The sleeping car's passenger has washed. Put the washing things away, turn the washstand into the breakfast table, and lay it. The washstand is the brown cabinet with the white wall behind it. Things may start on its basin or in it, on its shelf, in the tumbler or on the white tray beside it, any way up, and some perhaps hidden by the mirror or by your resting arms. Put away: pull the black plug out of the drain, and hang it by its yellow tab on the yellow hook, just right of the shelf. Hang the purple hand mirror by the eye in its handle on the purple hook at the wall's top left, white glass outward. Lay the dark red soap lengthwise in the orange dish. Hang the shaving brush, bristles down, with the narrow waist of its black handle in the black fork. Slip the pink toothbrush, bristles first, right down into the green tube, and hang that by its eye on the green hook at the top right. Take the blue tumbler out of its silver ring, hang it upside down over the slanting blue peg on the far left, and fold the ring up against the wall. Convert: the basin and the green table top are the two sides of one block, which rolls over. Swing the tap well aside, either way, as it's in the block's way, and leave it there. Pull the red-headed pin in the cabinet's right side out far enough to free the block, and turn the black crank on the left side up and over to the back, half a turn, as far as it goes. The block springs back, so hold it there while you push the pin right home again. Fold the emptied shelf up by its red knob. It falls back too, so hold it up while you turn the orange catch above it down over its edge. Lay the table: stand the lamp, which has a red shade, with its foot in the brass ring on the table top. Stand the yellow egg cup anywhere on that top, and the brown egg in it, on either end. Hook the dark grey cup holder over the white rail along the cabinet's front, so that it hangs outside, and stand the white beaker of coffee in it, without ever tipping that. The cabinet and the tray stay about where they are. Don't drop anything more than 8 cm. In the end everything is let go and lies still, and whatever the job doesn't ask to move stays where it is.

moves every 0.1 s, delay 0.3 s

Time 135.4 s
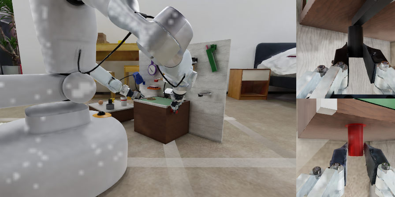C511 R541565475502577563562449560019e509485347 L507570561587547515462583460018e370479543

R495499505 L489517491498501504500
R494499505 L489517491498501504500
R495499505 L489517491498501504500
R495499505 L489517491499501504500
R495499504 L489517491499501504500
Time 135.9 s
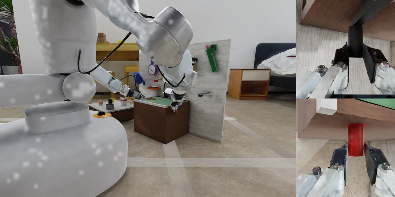C511 R541565475502577563562449560019e509485347 L507570561587547516462583460018e370479543

R496499503501499501504 L492513493499501504500
R497500502 L494509495498501504500
R498500501501499501514 L497505498498501504514
R500500500501499500507 L499501500499501503509
R501501499500500500509 L499501500500500502510
R501501498 L500499500
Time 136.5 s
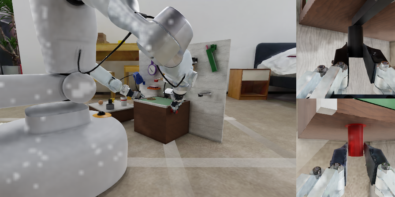C511 R541565475501577564562449560021e509485347 L506571561586549514460582459021e370478543

R501501498 L501498499
L501498499
L501498500
L501497500
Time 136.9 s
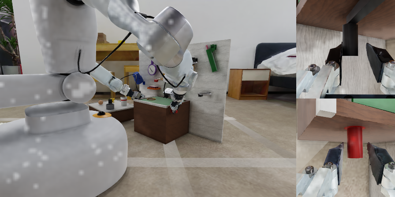C511 R541565476501577564562449560029e509485346 L506572561585551514458581459030e370478544

R502489490501501499500 L494494499500500499500
R503478480 L487491498501500498500
R504472475502502498500 L482491497
R503481484 L488495495
R509489489507503496495 L485492495500500498500
R517490493514506494495 L478488494501499497500
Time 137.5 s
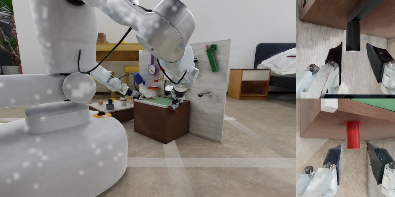C511 R542557470503575566562447557030e508480341 L502569561586550515460582459030e366475544

R520495489515507494492 L483493496
R520497490516507494494 L496497496
R521499490516507494491 L501499497
R521500490515507494494
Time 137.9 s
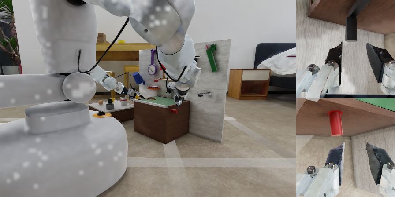C511 R547552468512564576561435545026e506475334 L496565560586547517462583460030e361472544

R521499492516507494491
R520499494516507495494
R521500493516508495493
R522499494517508494495
